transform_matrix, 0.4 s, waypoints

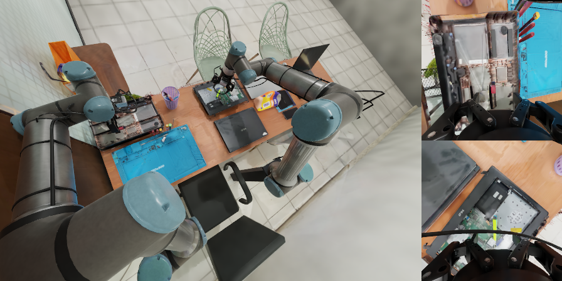R 675 -273 71, -1 0 -100, 74 67 -1, 87. L 637 377 97, -18 9 -98, -98 5 18, 87. Camera 252 203 822, 16 -32 -94, -44 -87 22
right matrix: -0.671 0.741 -0.005 0.675 0.741 0.671 -0.003 -0.273 0.001 -0.006 -1.000 0.071; gripper: 0.087
left matrix: -0.070 -0.982 -0.175 0.637 -0.994 0.054 0.093 0.377 -0.082 0.181 -0.980 0.097; gripper: 0.087

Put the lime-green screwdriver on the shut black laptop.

right matrix: -0.676 0.737 -0.005 0.671 0.737 0.676 -0.003 -0.268 0.001 -0.006 -1.000 0.060; gripper: 0.047
left matrix: -0.028 -0.984 -0.176 0.636 -0.995 0.011 0.094 0.378 -0.091 0.177 -0.980 0.087; gripper: 0.047
